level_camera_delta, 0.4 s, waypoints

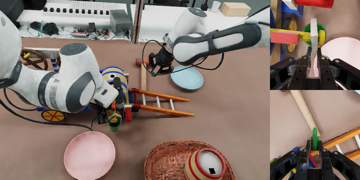R 159 600 651, -24 96 10, 86 26 -44, 20. L -54 626 386, 21 98 4, 20 -1 -98, 10. Camera 745, 8 75 66, 99 -10 0

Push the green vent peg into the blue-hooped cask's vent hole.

R451455476474507516480 L496503504501502502491
